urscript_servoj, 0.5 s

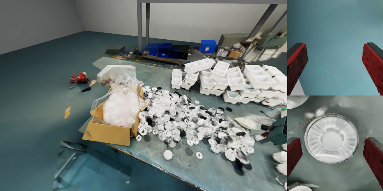R joints 41 27 111 61 -44 43 -63, 587 -704 31, -1 0 -100, 61 -79 -1, 53. L joints -94 1 54 -136 -54 121 -47, 504 724 289, 7 73 -68, 25 -67 -70, 46. Base. Camera 390 -1 600, 69 0 -72, 0 -100 0
servoj([0.7238, 0.4769, 1.9450, 1.0570, -0.7681, 0.7423, -1.1081]) # right
rq_move(97) # right
servoj([-1.6364, 0.0181, 0.9426, -2.3749, -0.9502, 2.1202, -0.8200]) # left
rq_move(118) # left
set_base([0.000, 0.000, 0.0000])

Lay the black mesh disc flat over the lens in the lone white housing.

servoj([1.0125, 0.4771, 1.8582, 1.1657, -0.9016, 0.8792, -0.9656]) # right
rq_move(123) # left
set_base([0.000, 0.000, 0.0002])
